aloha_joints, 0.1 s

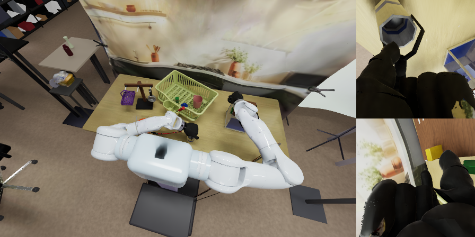R joints -61 -21 52 -108 -76 -14 21, 539 -338 261, 28 -20 -94, -91 -38 -19, 27, tips 13 -121 207, 9 -166 191, -4 -126 111, 10 -126 101, 20 -115 89. L joints 64 -63 -28 -108 80 -36 -19, 282 -93 113, -25 -9 -96, 27 -96 2, 3, tips 22 149 189, 22 155 178, -1 135 104, 16 126 89, 28 121 85. Camera -138 -92 1042, 50 12 -86, 24 -97 0
[1.114, -1.099, -0.494, -1.884, 1.398, -0.633, -0.333, 0.03, 0.022, 0.149, 0.189, 0.022, 0.155, 0.178, -0.001, 0.135, 0.104, 0.016, 0.126, 0.089, 0.028, 0.121, 0.085, -1.060, -0.369, 0.906, -1.886, -1.318, -0.240, 0.364, 0.28, 0.013, -0.121, 0.207, 0.009, -0.166, 0.191, -0.004, -0.126, 0.111, 0.010, -0.126, 0.101, 0.020, -0.115, 0.089]

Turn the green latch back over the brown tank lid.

[1.113, -1.099, -0.494, -1.884, 1.397, -0.634, -0.333, 0.00, 0.022, 0.148, 0.189, 0.021, 0.155, 0.178, -0.001, 0.135, 0.104, 0.016, 0.126, 0.089, 0.028, 0.121, 0.085, -1.070, -0.292, 0.910, -1.874, -1.324, -0.334, 0.179, 0.31, 0.013, -0.122, 0.207, 0.009, -0.166, 0.191, -0.004, -0.126, 0.111, 0.010, -0.126, 0.101, 0.020, -0.115, 0.089]
